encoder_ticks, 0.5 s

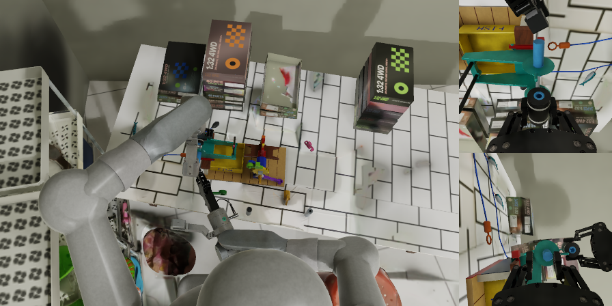R joints 42 9 -99 -83 -10 52 -42, 456 142 115, 90 44 3, 3 -12 99, 27. L joints -106 21 119 -68 13 -47 -54, 555 137 175, 22 -2 -98, 8 100 0, 28. Camera 68 54 1236, 38 -1 -93, 2 -100 2
2528,2152,919,1106,1931,2634,1574,27,842,2283,3400,1274,2198,1509,1436,28

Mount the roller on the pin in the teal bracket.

2541,2148,914,1119,1896,2645,1594,28,842,2283,3400,1274,2198,1509,1436,16
